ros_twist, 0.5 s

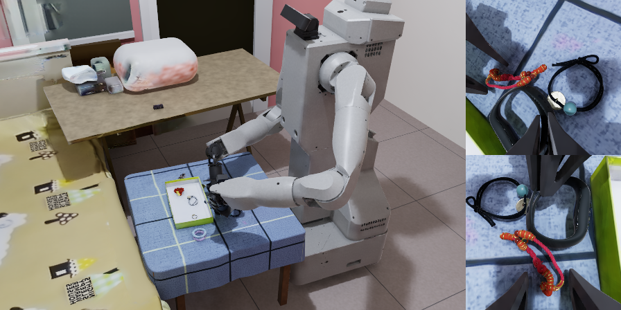R 467 39 18, 11 63 -77, 99 -4 10, 36. L 468 125 33, -27 -49 -83, -55 78 -29, 7. Camera 916 1507 1299, -27 -78 -56, -94 33 0

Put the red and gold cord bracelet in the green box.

right_twist: {linear: {x: 0.001, y: 0.004, z: -0.004}, angular: {x: -0.01, y: 0.00, z: 0.00}}
right_gripper: {position: 0.023}
left_twist: {linear: {x: 0.000, y: 0.000, z: 0.000}, angular: {x: 0.00, y: 0.00, z: 0.00}}
left_gripper: {position: 0.001}
